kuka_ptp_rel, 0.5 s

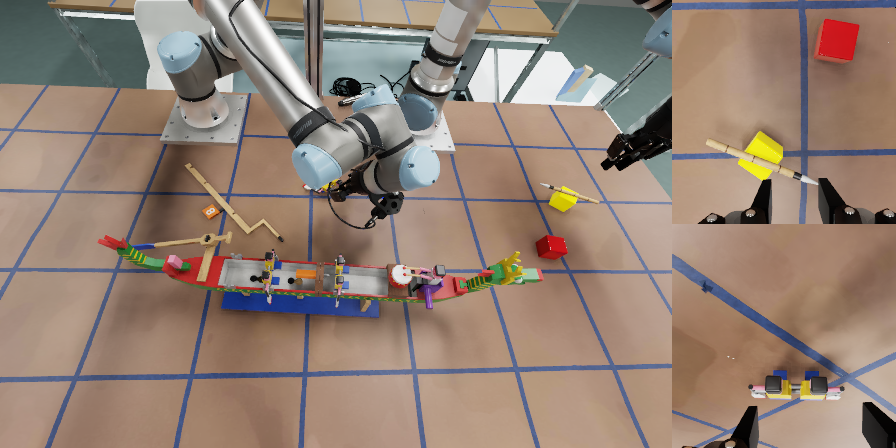R joints 130 -50 75 -78 -90 -5, 331 83 82, -47 -39 -79, 70 -71 -7, 70. L joints -29 -94 -106 -70 90 61, 356 748 220, 0 0 -100, 1 -100 0, 33. Camera 816 17 706, -50 7 -86, 2 100 6

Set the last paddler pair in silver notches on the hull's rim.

R: PTP_REL {A1 -0.09, A2 0.33, A3 -0.41, A4 0.49, A5 0.18, A6 -0.03}
R: GRIP(69.8)
L: GRIP(33.4)
